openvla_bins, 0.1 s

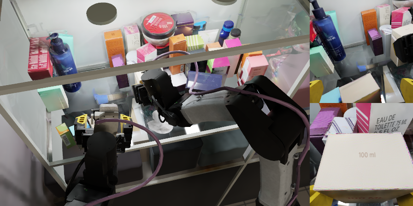R -17 -60 922, -28 -39 88, 94 -28 18, 64. L -131 41 753, -13 -66 74, 98 1 18, 85. Camera 820, 0 -56 -83

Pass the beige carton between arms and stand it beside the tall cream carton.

129 130 122 127 129 127 156 134 129 129 128 132 141 232
